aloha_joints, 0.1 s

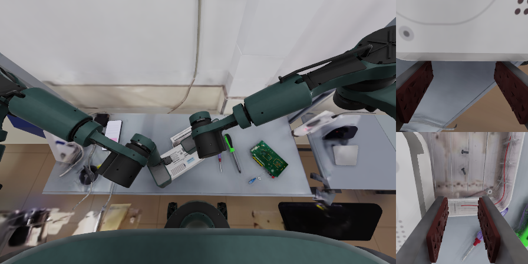R joints 14 108 144 79 80 -61 -108, 498 -28 69, 12 -7 -99, 54 -83 13, 23. L joints -32 89 24 -118 -94 69 -56, 384 150 70, -7 11 -99, -84 -54 0, 49. Base. Head 0 66. Camera 305 -1 626, 41 0 -91, 0 -100 0
[-0.552, 1.560, 0.419, -2.056, -1.633, 1.207, -0.982, 0.57, 0.240, 1.892, 2.508, 1.375, 1.397, -1.072, -1.892, 0.27, 0.000, 0.000, 0.000, 0.000, 1.151]

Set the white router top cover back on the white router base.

[-0.551, 1.572, 0.415, -2.007, -1.653, 1.212, -0.943, 0.56, 0.240, 1.870, 2.512, 1.369, 1.397, -1.069, -1.922, 0.28, 0.000, 0.000, -0.001, 0.000, 1.152]
